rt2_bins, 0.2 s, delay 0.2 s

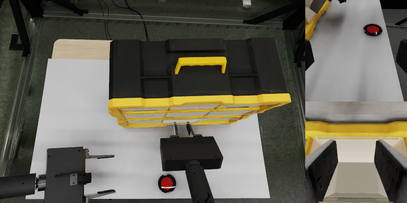R 486 -163 57, 72 2 -69, -3 100 -1, 36. L 347 60 105, 7 -88 -47, -100 -8 -1, 86. Camera 395 -39 693, 27 -4 -96, -1 -100 4

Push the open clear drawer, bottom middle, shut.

0 129 128 128 128 128 128 152 128 128 128 128 128 128 0
